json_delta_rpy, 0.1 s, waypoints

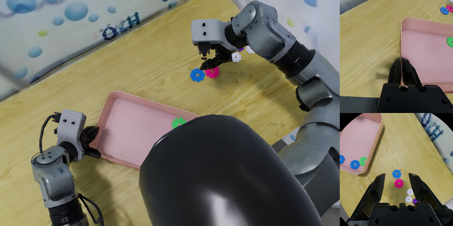R 319 -173 120, 24 45 -86, 90 -44 1, 52. L 299 144 37, 41 -57 -71, -71 -69 15, 3. Camera 78 43 703, 25 -13 -96, -46 -89 0

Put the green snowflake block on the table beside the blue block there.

{"right": {"position": {"x": -25.2, "y": 27.3, "z": 10.5}, "rotation": {"roll": -2.5, "pitch": 2.8, "yaw": 15.3}, "grip": 0.64}, "left": {"position": {"x": -0.6, "y": 0.8, "z": -1.9}, "rotation": {"roll": 0.0, "pitch": 0.0, "yaw": 0.3}, "grip": 0.00}}
